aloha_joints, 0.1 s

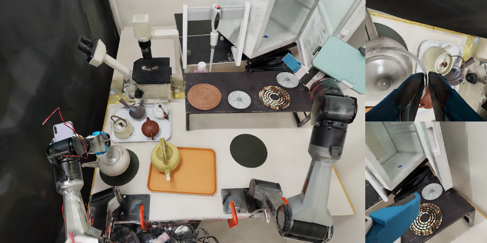R joints -14 53 -86 -11 59 165, 304 -394 439, 84 -38 -39, -50 -82 -28, 110. L joints 20 42 -47 -4 66 57, 221 306 172, 53 7 -84, 83 14 54, 5. Camera -182 11 905, 54 -2 -84, -5 -100 -1
[0.354, 0.735, -0.828, -0.062, 1.144, 0.989, 0.03, -0.247, 0.928, -1.499, -0.197, 1.029, 2.871, 0.78]

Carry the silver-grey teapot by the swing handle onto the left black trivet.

[0.351, 0.747, -0.829, -0.061, 1.142, 0.984, 0.00, -0.247, 0.928, -1.499, -0.197, 1.029, 2.871, 0.77]
